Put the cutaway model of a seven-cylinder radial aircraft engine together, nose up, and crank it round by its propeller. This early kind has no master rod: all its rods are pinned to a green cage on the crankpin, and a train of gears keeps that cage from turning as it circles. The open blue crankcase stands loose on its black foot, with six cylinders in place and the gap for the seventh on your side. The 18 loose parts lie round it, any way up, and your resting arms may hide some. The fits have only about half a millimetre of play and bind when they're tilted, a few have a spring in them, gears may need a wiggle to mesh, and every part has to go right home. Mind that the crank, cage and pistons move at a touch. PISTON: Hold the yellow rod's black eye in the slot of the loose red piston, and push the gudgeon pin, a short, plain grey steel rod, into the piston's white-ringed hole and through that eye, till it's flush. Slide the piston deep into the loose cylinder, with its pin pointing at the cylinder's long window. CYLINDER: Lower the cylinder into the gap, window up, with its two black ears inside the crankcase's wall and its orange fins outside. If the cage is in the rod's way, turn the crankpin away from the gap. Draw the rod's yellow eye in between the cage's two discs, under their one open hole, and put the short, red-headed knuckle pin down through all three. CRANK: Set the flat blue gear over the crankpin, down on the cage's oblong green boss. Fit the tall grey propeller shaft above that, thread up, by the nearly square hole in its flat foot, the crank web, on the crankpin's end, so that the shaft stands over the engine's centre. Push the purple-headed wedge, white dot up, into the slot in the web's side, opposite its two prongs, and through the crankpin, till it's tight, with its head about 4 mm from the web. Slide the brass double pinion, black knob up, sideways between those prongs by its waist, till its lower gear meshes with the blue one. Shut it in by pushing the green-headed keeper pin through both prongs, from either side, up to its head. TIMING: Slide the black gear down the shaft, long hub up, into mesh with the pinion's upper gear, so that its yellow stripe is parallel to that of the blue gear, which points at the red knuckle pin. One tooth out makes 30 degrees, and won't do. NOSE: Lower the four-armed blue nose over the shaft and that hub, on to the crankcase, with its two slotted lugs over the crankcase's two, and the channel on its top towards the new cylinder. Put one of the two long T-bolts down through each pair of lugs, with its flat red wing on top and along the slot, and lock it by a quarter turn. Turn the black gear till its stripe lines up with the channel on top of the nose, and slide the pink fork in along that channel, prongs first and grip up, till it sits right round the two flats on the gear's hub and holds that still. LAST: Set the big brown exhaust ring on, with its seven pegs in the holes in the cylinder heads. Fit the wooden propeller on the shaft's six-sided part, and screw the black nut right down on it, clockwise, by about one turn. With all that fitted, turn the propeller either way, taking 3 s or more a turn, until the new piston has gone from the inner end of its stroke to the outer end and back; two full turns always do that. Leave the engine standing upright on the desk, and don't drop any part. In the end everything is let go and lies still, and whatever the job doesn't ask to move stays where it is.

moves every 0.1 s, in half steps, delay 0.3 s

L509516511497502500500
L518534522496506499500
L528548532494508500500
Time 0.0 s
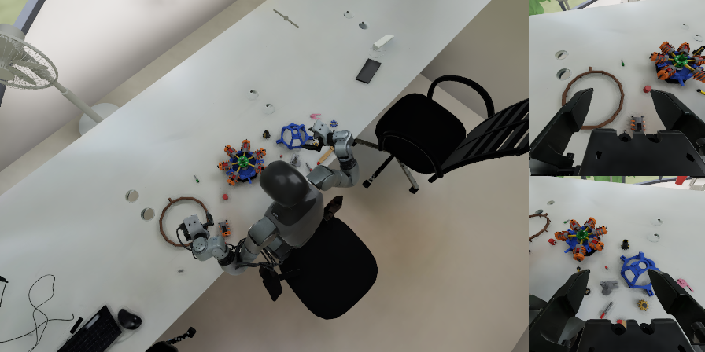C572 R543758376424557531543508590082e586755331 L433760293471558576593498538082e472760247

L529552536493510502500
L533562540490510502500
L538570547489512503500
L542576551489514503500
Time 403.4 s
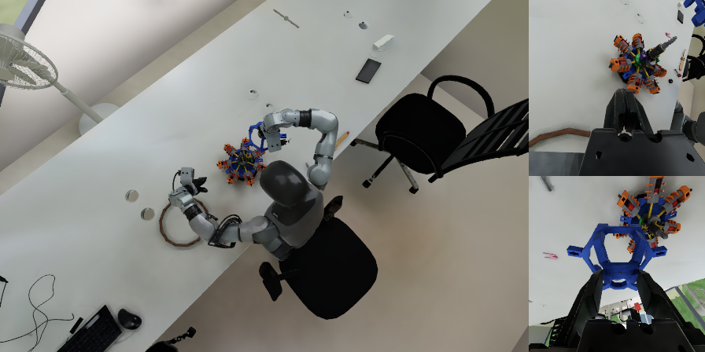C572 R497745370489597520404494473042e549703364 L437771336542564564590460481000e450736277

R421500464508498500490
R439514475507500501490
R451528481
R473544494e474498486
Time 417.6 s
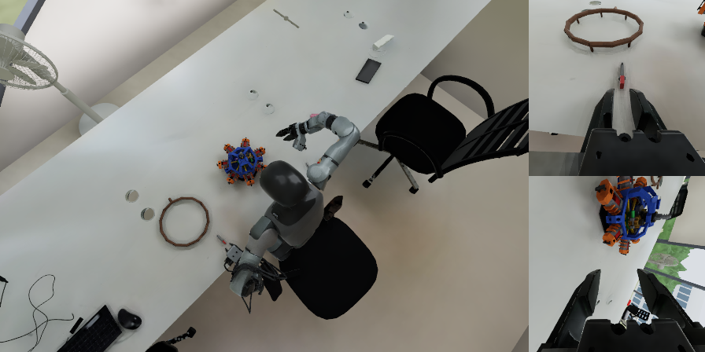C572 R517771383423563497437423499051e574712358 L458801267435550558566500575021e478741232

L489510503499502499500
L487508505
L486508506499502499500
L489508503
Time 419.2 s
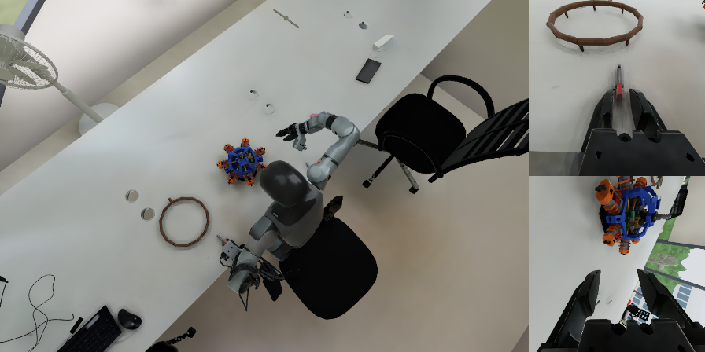C572 R517771383423563497437423499051e574712358 L454806272438551560568497573021e476744234

L500500500500500500500
L500500500
hold
L497502497
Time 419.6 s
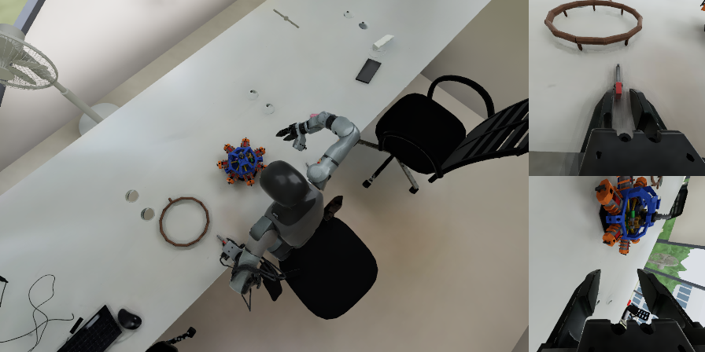C572 R517771383423563497437423499051e574712358 L454807272438550560568496573021e477745234

L497502497
L497500497499500501486
L497498497499500501486
L499498499499502501486
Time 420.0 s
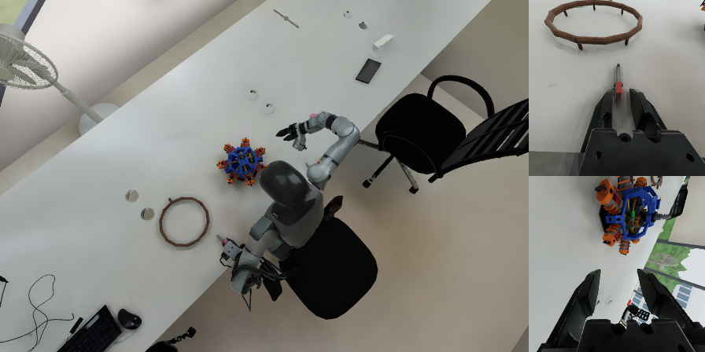C572 R517771383423563497437423499051e574712358 L454807272438550560568496573021e477745234

L499498501500502500493
L499498501500502500494
L497498500500500500494
hold
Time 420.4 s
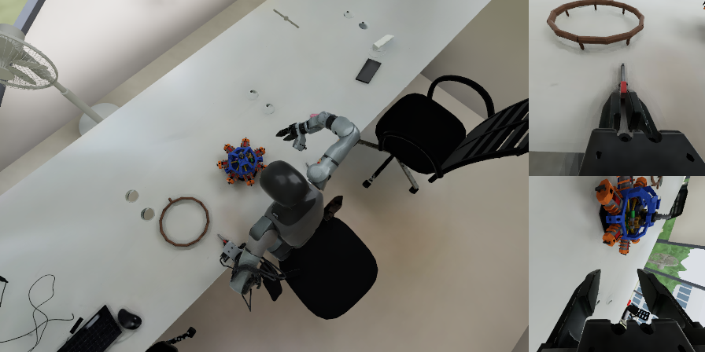C572 R517771383423563497437423499051e574712358 L454807272437550559567497574007e477744234

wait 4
L500472503501502501494
L502446504
L505430521503514506494
L511426541509522508494
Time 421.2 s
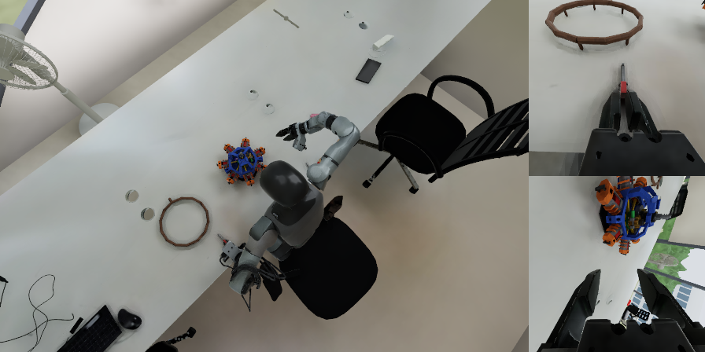C572 R517771383423563497437423499051e574712358 L454806271438551559568497574007e476742234

L514428552510530512494
L517430555512534511494
L517432558513536512494
L518432556512536514494
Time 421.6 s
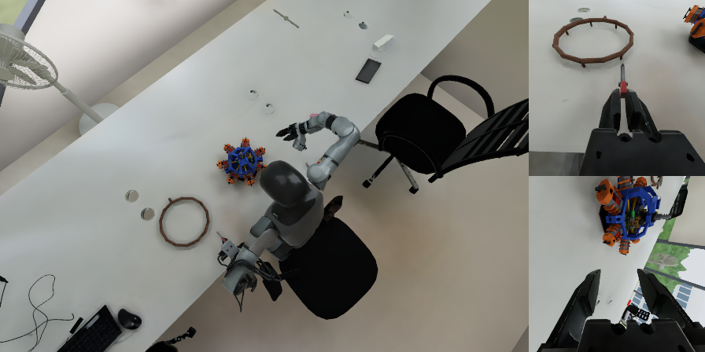C572 R517771383423563497437423499051e574712358 L455794275442548566575500566007e471734235

L520432558512536514494
L520434558512540517494
L523436563515546522494
L527438564515552528494
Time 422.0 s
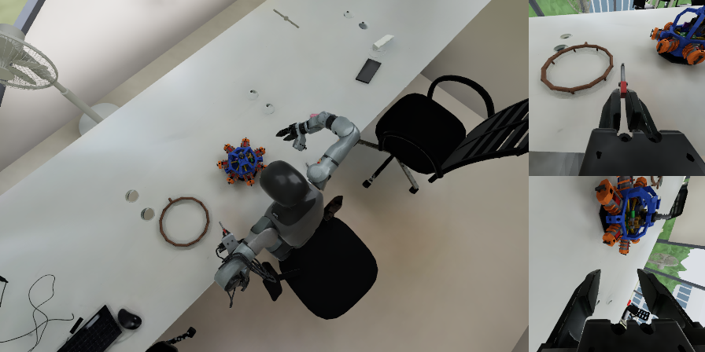C572 R517771383423563497437423499051e574712358 L457783284454541579587504548007e466727240

L530442567516558535494
L530446567516560538494
L528454566517560543494
L527460562517560546494
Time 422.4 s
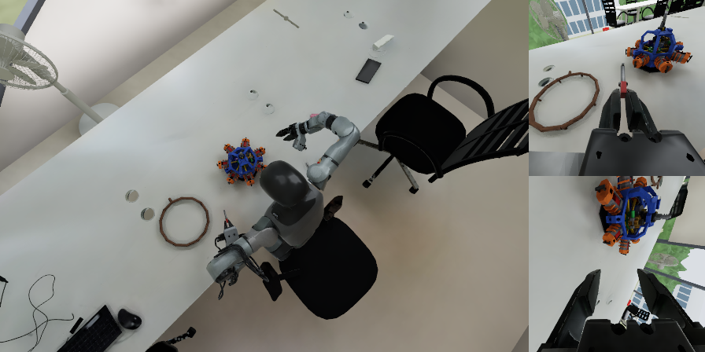C572 R517771383423563497437423499051e574712358 L461773294475531592596516521007e462721247

L523468557518558550494
L518472553520556552494
L513478551520552555494
L511480549521550556494
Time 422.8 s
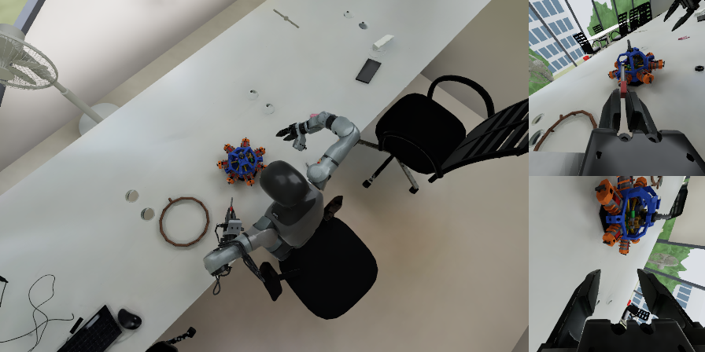C572 R517771383423563497437423499051e574712358 L466765305503518598592538490007e460718250

L507484548524548559494
L504486548524548559494
L498492545524544562494
L497498541521542562494
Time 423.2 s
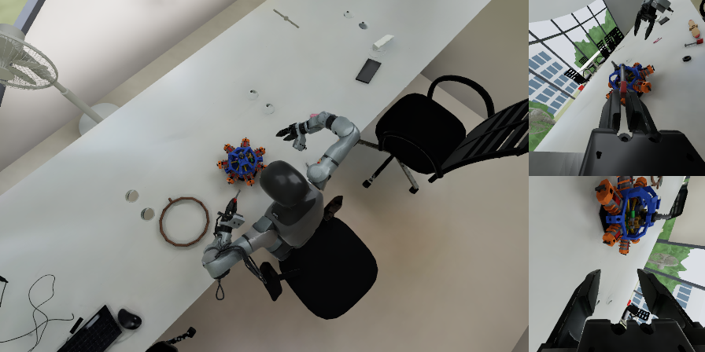C572 R517771383423563497437423499051e574712358 L469762313529511595570566471007e461724248

L498506534521542559494
L497508533520542558494
L495510528518536550494
L492510526517530546494
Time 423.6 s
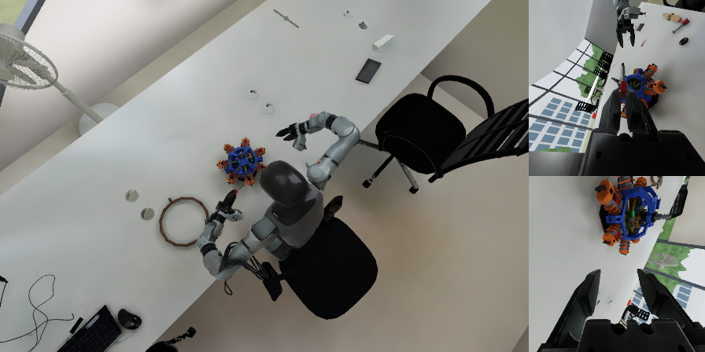C572 R517771383423563497437423499051e574712358 L469761321550510586533590470007e460738247

L491508521517524541494
L488504522519522538494
L486500523519522535494
L485498524519522535494
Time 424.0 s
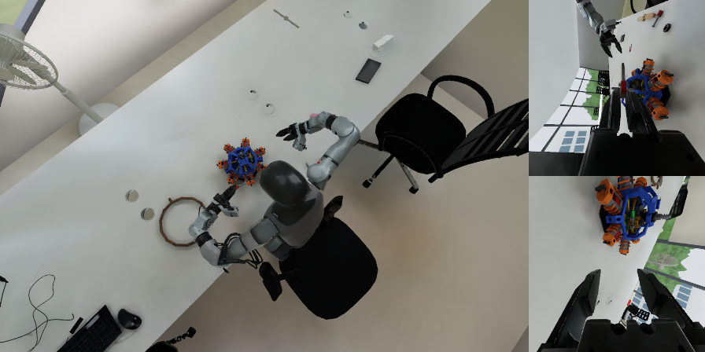C572 R517771383423563497437423499051e574712358 L470764325563518575502597476007e457747257

L484496523519522535494
L485504522518522536494
L488508522518522536494
L489506523519524535494
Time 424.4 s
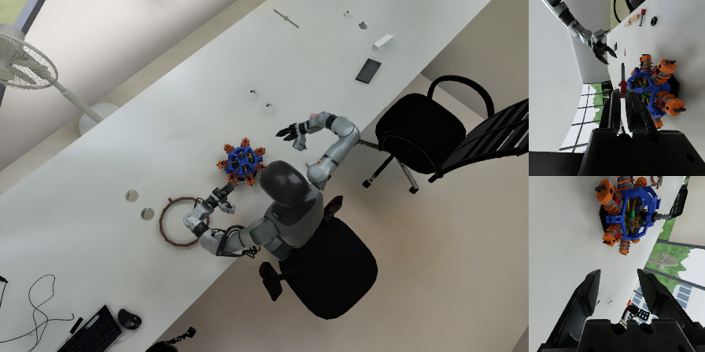C572 R517771383423563497437423499051e574712358 L469764329570522568480597488007e455750267

L488502527522526538494
L487502531524528542494
L488504533527534547494e487452534
L487506537529538550494e487440537
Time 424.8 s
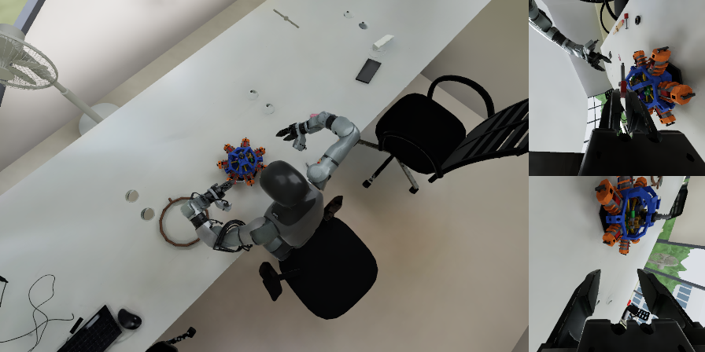C572 R517771383423563497437423499051e574712358 L467766332574531560461592500007e452745273

L485508536529540550494
L485516536527540550494
L482514536528540552494
L483510539527542553494
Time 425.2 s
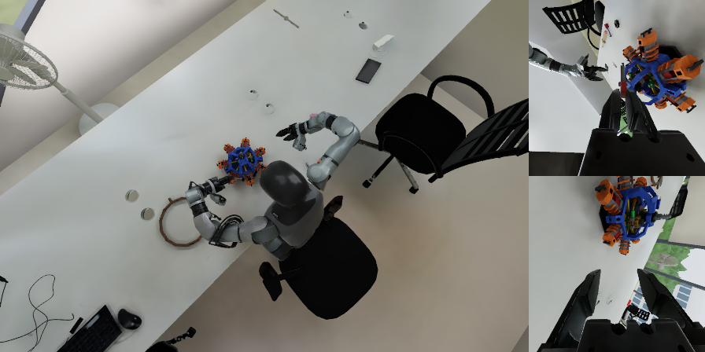C572 R517771383423563497437423499051e574712358 L466768337576544548440576524007e450738279

L482506536525538549494
L482502533522536546494
L481500532521532542494
L482496533521532542494
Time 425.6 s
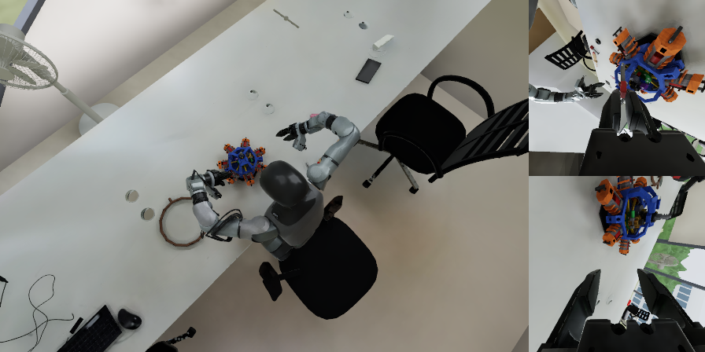C572 R517771383423563497437423499051e574712358 L463772342571560537430553548007e451730286

L481494534521532542494
L480492536519532543494
L480490536519532543494
L480490536519530543494
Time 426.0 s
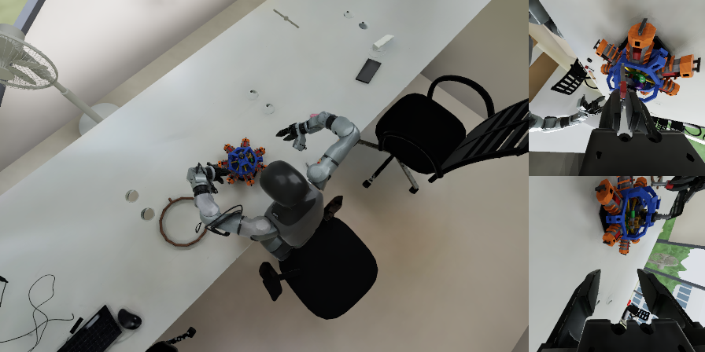C572 R517771383423563497437423499051e574712358 L461774345563572530432532565007e452726292

L480488536519530543494
L481488537518530542494
L485484530516520529494
L489480523512510517494
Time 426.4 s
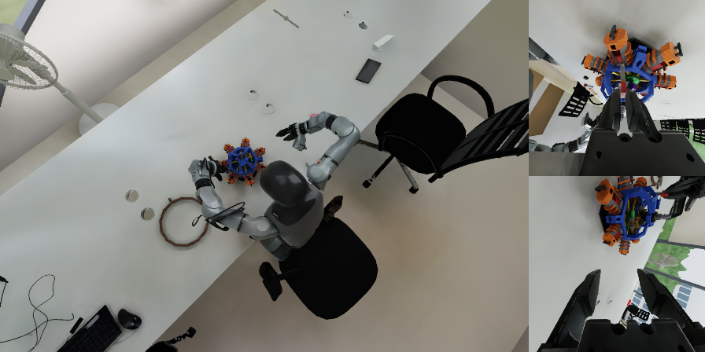C572 R517771383423563497437423499051e574712358 L459776349550583525440513579007e454723297

L492476520510502507494
L495474520509502505494
L496472521509502505494
L498474520509502505494
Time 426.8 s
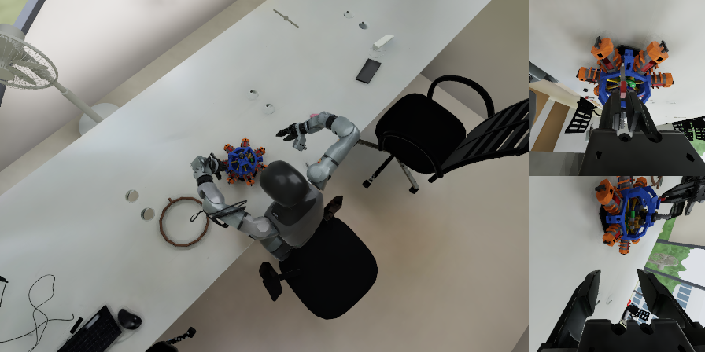C572 R517771383423563497437423499051e574712358 L457778350543587523445505584007e456721299

L499480516507502504494
L499486510506502503494
L499492507
L499494504
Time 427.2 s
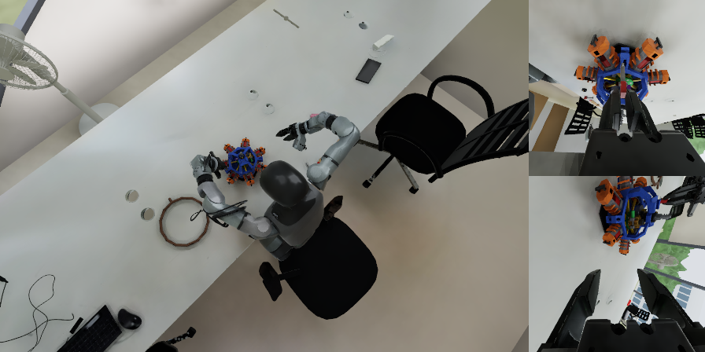C572 R517771383423563497437423499051e574712358 L457775352542587525446502584007e456720299

hold
hold
hold
hold
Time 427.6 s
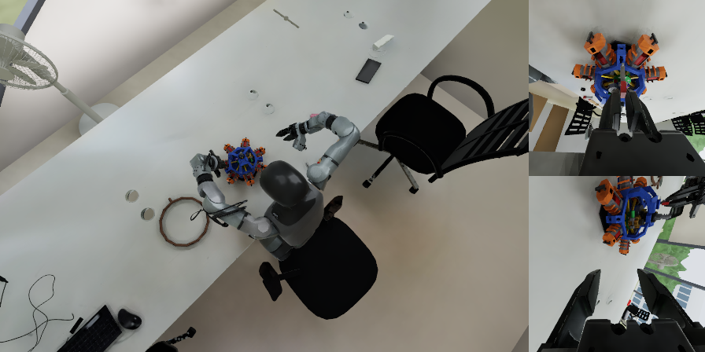C572 R517771383423563497437423499051e574712358 L457774353541587527446500584007e456720300

L501506499499500501494
L503510500499500504494
L504514498497500506494
L504518496494500506494
L503520494493500507494
L501514496496500504494e510488512
L500510494e510488510
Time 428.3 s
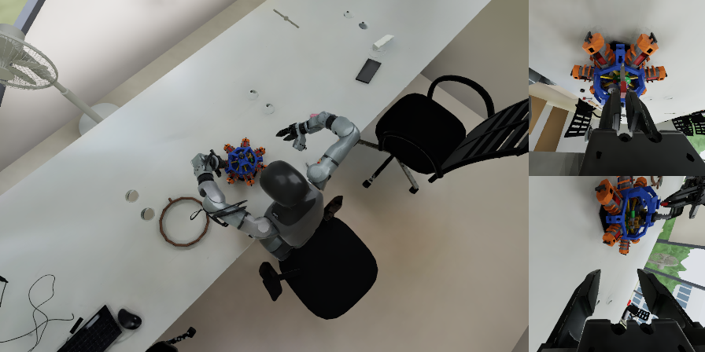C572 R517771383423563497437423499051e574712358 L457776353539588526446499584007e457719300

L501506496
L498506493
L501504496
L503502497
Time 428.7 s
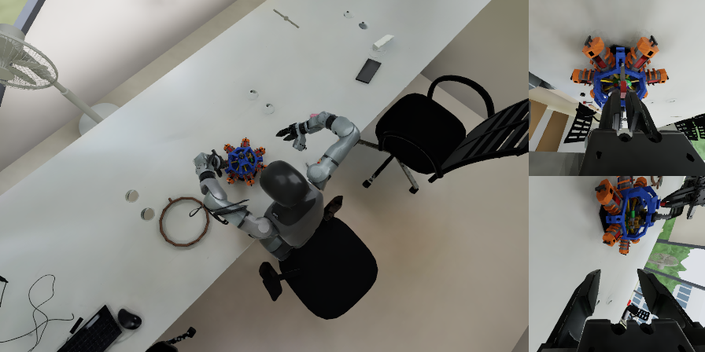C572 R517771383423563497437423499051e574712358 L457777352537590525447498585007e458718302

hold
hold
hold
hold
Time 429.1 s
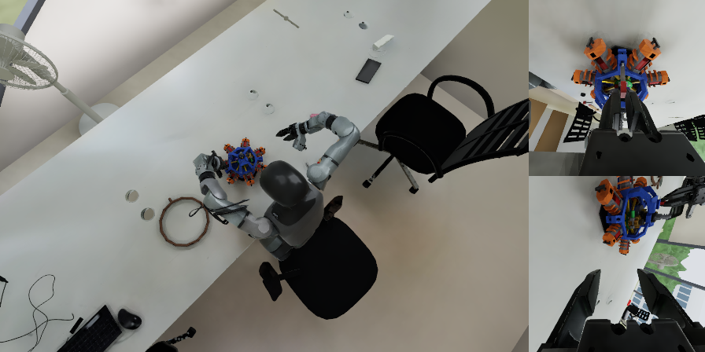C572 R517771383423563497437423499051e574712358 L458777352537590524447499585007e458718302

L497504500
L497506500
L497508500
L499510501
L499512501500498500494
L499512501
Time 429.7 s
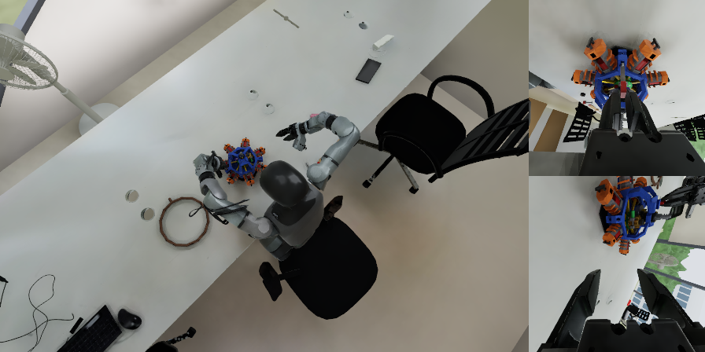C572 R517771383423563497437423499051e574712358 L457778352537590524447499585007e458718302

L500514500
L500518500
L499518499
L496518499
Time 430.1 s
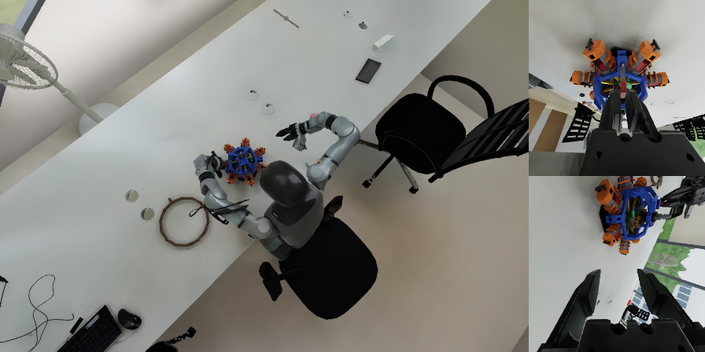C572 R517771383423563497437423499051e574712358 L457779352537589525446499584007e458719302

L497516500
L497516500
L497514500
L497516500
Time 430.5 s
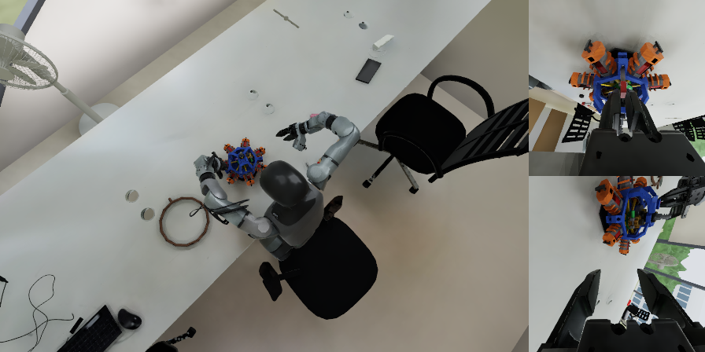C572 R517771383423563497437423499051e574712358 L457781352538589525446499584007e458720302

L499514499
L499514499
L499516499
L499516499
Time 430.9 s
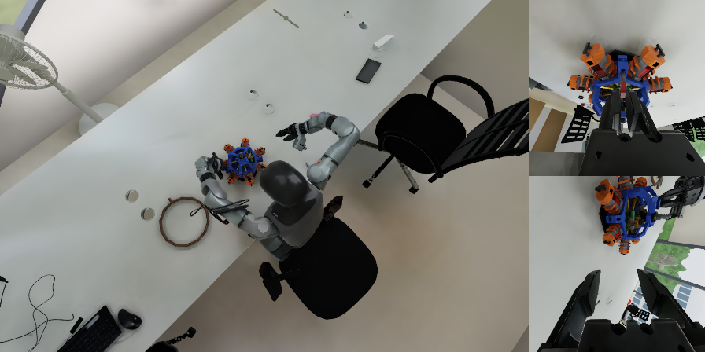C572 R517771383423563497437423499051e574712358 L457783352538589525446499584007e458721303

L499516499
L499516499
L497516500
L497514500
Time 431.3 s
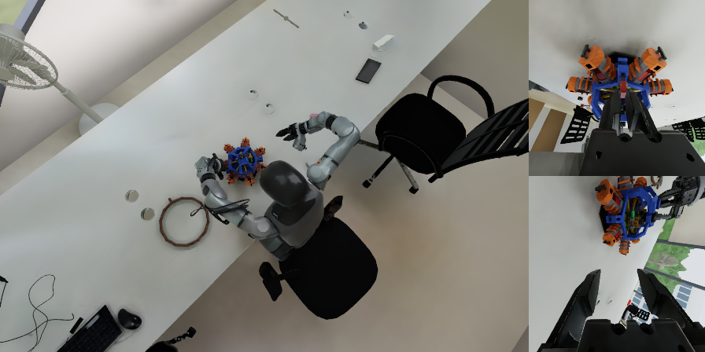C572 R517771383423563497437423499051e574712358 L458785352538589525445499584007e458723303

L497516500
L497514500
L497510500
L499506499
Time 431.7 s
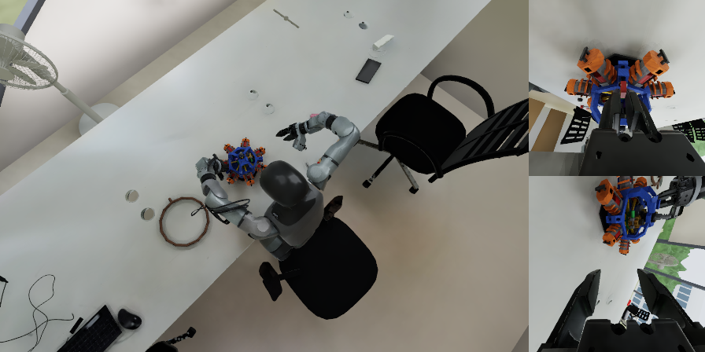C572 R517771383423563497437423499051e574712358 L458787352538589525445500584007e458724303

L499504499
L499504499
L499504499
L499504499
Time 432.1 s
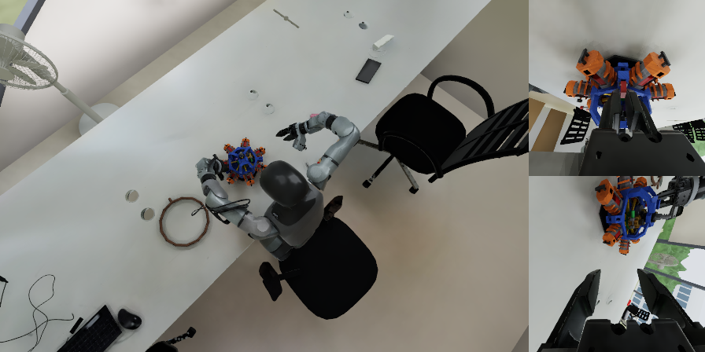C572 R517771383423563497437423499051e574712358 L458787352538589525445500584007e458725303

L497504500
L497504500
L497504500500486500494
L497504500500470500494
L497504500500458500494
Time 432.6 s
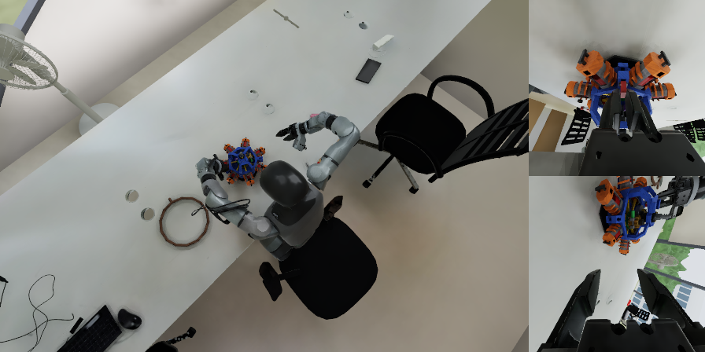C572 R517771383423563497437423499051e574712358 L458787352538589525446499584007e458724303

L494506500499454499494
L494506500499452499494
L494504500499452499494
L496504499500452500494
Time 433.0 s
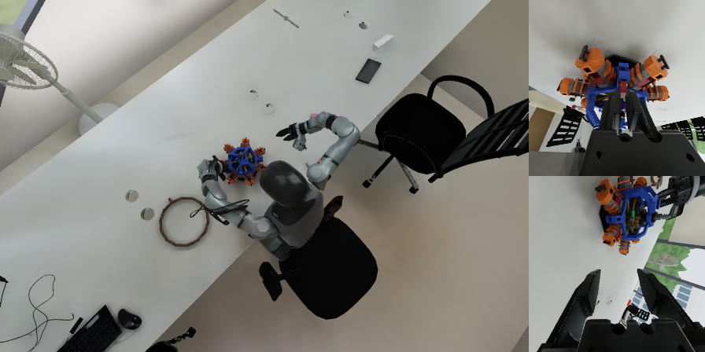C572 R517771383423563497437423499051e574712358 L457787353533589531432499574007e457721301

L496504499500452500494
L496504499500452500494
L497504500499454499494
L497504500499454499494
